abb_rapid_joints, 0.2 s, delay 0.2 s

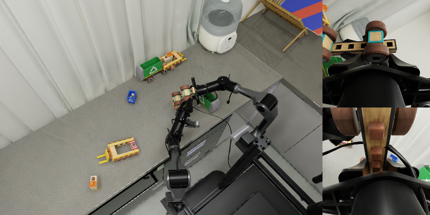R joints 10 94 -70 83 52 57, 386 -52 232, 47 84 -28, 85 -35 39, 31. L joints -33 88 -49 32 -52 91, 322 -14 288, 52 -84 16, -47 -12 88, 51. Camera -135 486 1302, 43 -30 -85, -58 -81 0
T_ROB_R: MoveAbsJ [10.0,94.0,-70.5,83.4,51.9,56.8], vmax, fine, tool0;
T_ROB_R: g_MoveTo 31.3;
T_ROB_L: MoveAbsJ [-33.4,87.6,-49.2,31.9,-51.7,90.5], vmax, fine, tool0;
T_ROB_L: g_MoveTo 50.8;

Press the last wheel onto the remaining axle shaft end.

T_ROB_R: MoveAbsJ [10.4,93.9,-70.0,82.0,53.0,55.7], vmax, fine, tool0;
T_ROB_R: g_MoveTo 0.0;
T_ROB_L: MoveAbsJ [-32.6,88.9,-50.2,29.9,-53.8,88.7], vmax, fine, tool0;
T_ROB_L: g_MoveTo 10.0;
